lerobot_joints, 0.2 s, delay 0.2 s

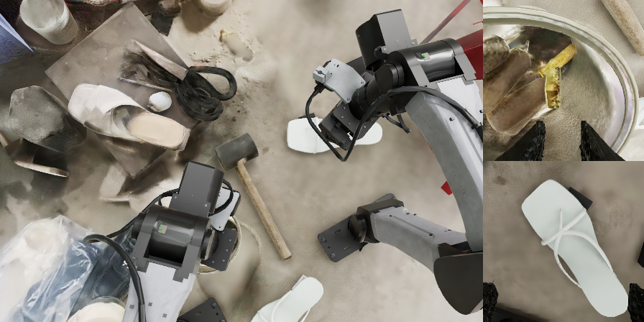R joints -15 75 66 -76 -7 -34, 220 -265 155, 10 11 -99, 33 -94 -7, 93. L joints -43 81 68 -82 11 5, 133 63 148, -18 -8 -98, -73 -66 19, 27. Camera 147 -1 782, 15 -9 -99, -49 -87 0
{"right_j1.pos": -14.8, "right_j2.pos": 75.4, "right_j3.pos": 65.6, "right_j4.pos": -76.2, "right_j5.pos": -7.3, "right_j6.pos": -34.2, "right_grip.pos": 99, "left_j1.pos": -43.4, "left_j2.pos": 81.0, "left_j3.pos": 68.1, "left_j4.pos": -81.5, "left_j5.pos": 10.8, "left_j6.pos": 4.6, "left_grip.pos": 29}

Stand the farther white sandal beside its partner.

{"right_j1.pos": -15.5, "right_j2.pos": 76.2, "right_j3.pos": 65.5, "right_j4.pos": -77.6, "right_j5.pos": -4.9, "right_j6.pos": -50.5, "right_grip.pos": 100, "left_j1.pos": -42.3, "left_j2.pos": 73.2, "left_j3.pos": 76.1, "left_j4.pos": -86.5, "left_j5.pos": 7.2, "left_j6.pos": 6.0, "left_grip.pos": 30}
